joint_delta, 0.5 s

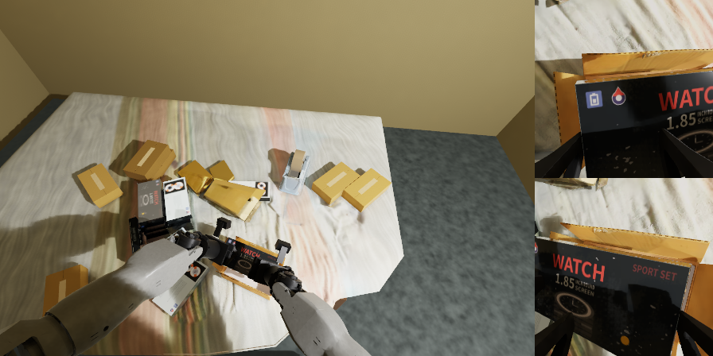R joints 6 -6 35 87 -58 -22 -37, 448 65 177, 53 27 -80, -17 -90 -41, 79. L joints 20 44 -58 -79 57 34 8, 509 193 162, 27 -43 -86, -49 -83 26, 57. Torso joints -275. Base. Camera 159 58 1045, 60 0 -80, 0 -100 0

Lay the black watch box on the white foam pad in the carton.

R485509480457464469504499 L522464483552504547507499 B500500500
